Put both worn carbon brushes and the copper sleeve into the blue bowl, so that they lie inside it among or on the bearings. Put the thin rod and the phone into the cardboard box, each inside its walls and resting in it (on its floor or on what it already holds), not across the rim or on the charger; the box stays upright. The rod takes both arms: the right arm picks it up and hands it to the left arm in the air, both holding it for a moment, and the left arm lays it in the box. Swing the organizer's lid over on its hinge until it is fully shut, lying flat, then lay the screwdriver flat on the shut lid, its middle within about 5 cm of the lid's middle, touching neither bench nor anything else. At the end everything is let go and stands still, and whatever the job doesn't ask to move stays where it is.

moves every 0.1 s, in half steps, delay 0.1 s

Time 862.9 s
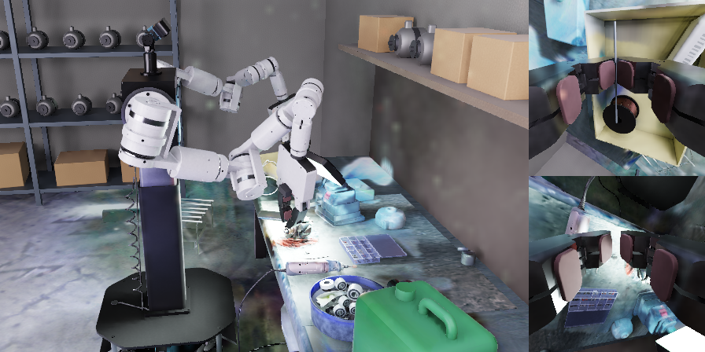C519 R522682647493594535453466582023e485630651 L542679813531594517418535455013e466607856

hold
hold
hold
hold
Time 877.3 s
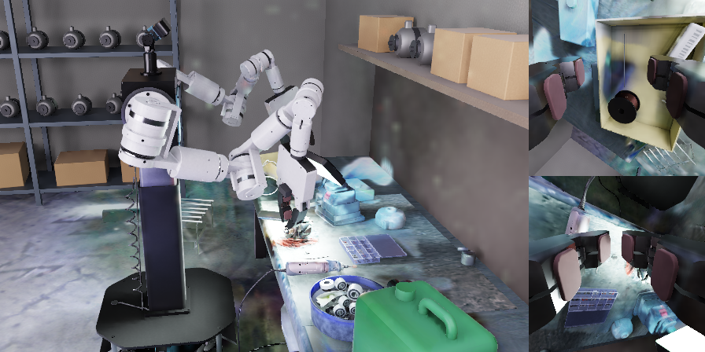C519 R522682647493594535453466582025e485630651 L541669811534592520420539455101e470620843

hold
hold
hold
hold
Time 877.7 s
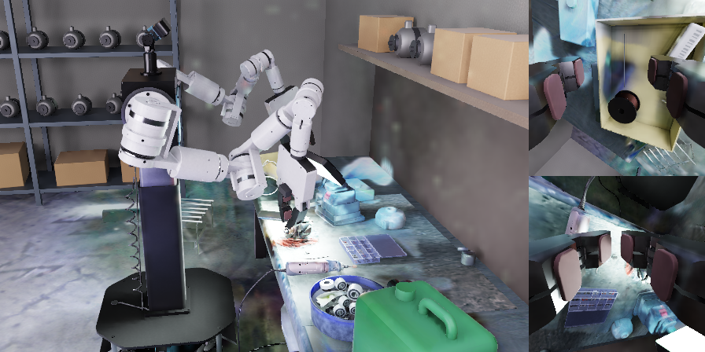C519 R522682647493594535453466582025e485630651 L541669811534592520420539455102e470620843

hold
hold
hold
hold
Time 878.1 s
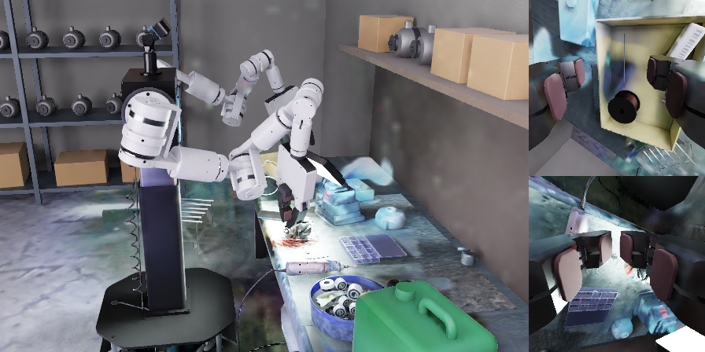C519 R522682647493594535453466582024e485630651 L541669811534592520420539455102e470620843

hold
hold
hold
hold
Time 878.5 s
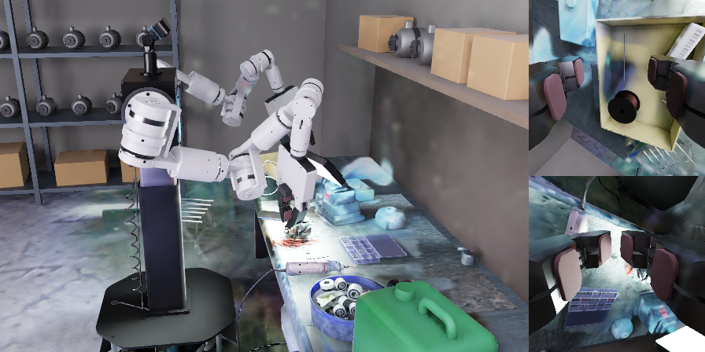C519 R522682647493594535453466582023e485630651 L541669811534592520420539455101e470620843

hold
hold
hold
hold
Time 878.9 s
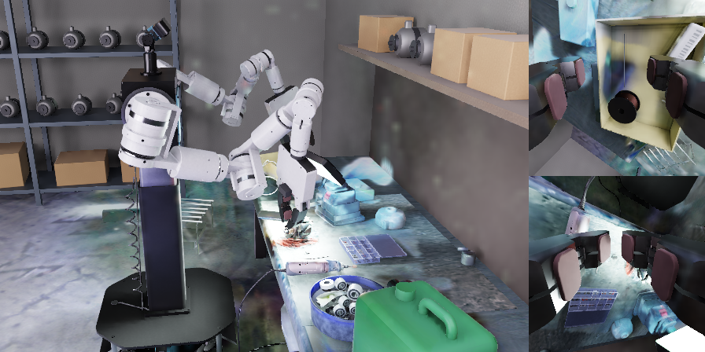C519 R522682647493594535453466582023e485630651 L541669811534592520420539455102e470620843

hold
L495500477496502501500e505494495
L480498418491504507500e518478476
L454496358486504510500e533458452
